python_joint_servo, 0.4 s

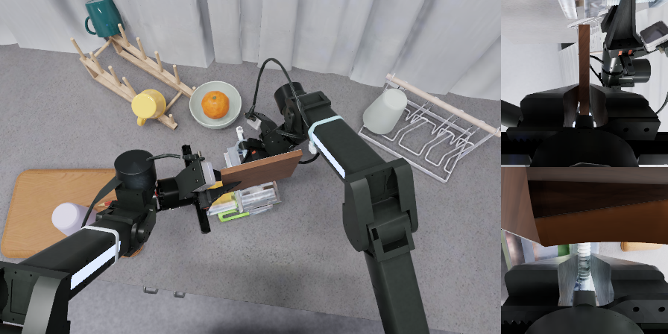R joints 17 150 121 -56 -43 4, 444 1 106, -17 67 -72, -16 70 70, 11. L joints -9 105 47 32 61 31, 367 26 226, 24 -94 -23, 97 23 9, 11. Camera 141 -2 886, 36 -1 -93, -4 -100 -1
right.servo_j([0.291, 2.617, 2.103, -0.984, -0.759, 0.066])
right.gripper.move(0.011)
left.servo_j([-0.159, 1.827, 0.815, 0.563, 1.060, 0.543])
left.gripper.move(0.011)

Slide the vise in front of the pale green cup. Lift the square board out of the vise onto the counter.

right.servo_j([0.220, 2.496, 1.847, -0.867, -0.703, 0.114])
right.gripper.move(0.000)
left.servo_j([-0.113, 1.789, 0.775, 0.525, 1.101, 0.588])
left.gripper.move(0.000)
